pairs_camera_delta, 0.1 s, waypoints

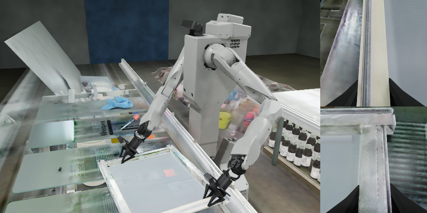R -219 306 1636, -63 78 -3, -41 -29 87, 37. L 212 429 1266, -65 76 -3, -40 -31 86, 36. Camera 880, 0 -94 -34

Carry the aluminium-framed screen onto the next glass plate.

R: position x=+2 y=+6 z=+0 rotation rx=+0.4 ry=-0.2 rz=+0.4 grip=-37 | L: position x=+7 y=+8 z=-1 rotation rx=+1.2 ry=-0.7 rz=-0.7 grip=-36
